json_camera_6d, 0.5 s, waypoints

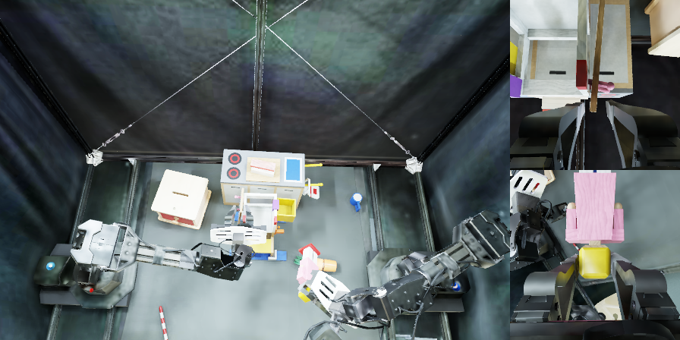R 120 286 863, -53 20 82, 67 69 27, 32. L -42 112 1081, 0 -55 84, -100 -2 -1, 21. Camera 1245, 2 -44 -90
{"right": {"position": [0.120, 0.286, 0.863], "rotation": [0.516, -0.696, 0.499, 0.671, 0.690, 0.269], "gripper": 0.032}, "left": {"position": [-0.042, 0.112, 1.081], "rotation": [-0.024, 0.837, 0.547, -1.000, -0.022, -0.010], "gripper": 0.021}}

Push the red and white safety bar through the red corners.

{"right": {"position": [0.120, 0.286, 0.863], "rotation": [0.517, -0.695, 0.500, 0.670, 0.692, 0.270], "gripper": 0.000}, "left": {"position": [-0.050, 0.146, 1.041], "rotation": [-0.018, 0.862, 0.506, -1.000, -0.017, -0.007], "gripper": 0.022}}
